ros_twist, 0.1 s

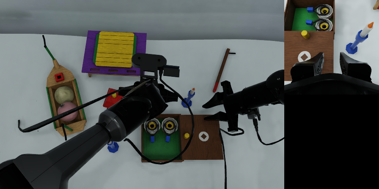R 388 -169 85, -6 62 -79, 100 7 -1, 32. L 415 13 162, 45 -2 -89, 6 100 1, 24. Camera 163 18 791, 36 2 -93, 6 -100 0

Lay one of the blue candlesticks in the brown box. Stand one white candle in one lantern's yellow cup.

right_twist: {linear: {x: 0.117, y: 0.015, z: -0.021}, angular: {x: 0.34, y: -0.05, z: -0.23}}
right_gripper: {position: 0.032}
left_twist: {linear: {x: 0.004, y: -0.104, z: 0.005}, angular: {x: -0.02, y: 0.02, z: -0.44}}
left_gripper: {position: 0.030}
